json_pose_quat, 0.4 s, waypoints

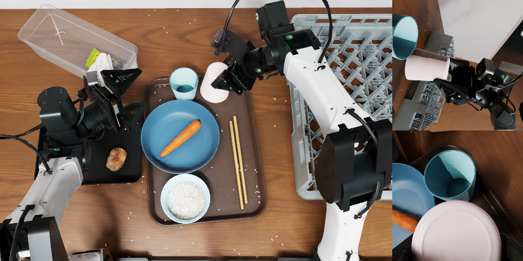R 453 -25 147, 14 65 -74, 89 -41 -20, 62. L 385 163 208, 64 -75 -19, 29 1 96, 97. Camera 49 30 889, 33 1 -94, 0 -100 -1
{"right": {"position": [0.453, -0.025, 0.147], "rotation": [0.264, -0.804, -0.474, -0.242], "gripper": 0.062}, "left": {"position": [0.385, 0.163, 0.208], "rotation": [0.620, 0.687, 0.347, 0.152], "gripper": 0.097}}

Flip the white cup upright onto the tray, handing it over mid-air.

{"right": {"position": [0.448, -0.023, 0.182], "rotation": [0.382, -0.831, -0.316, -0.251], "gripper": 0.021}, "left": {"position": [0.401, 0.151, 0.212], "rotation": [0.620, 0.691, 0.341, 0.150]}}
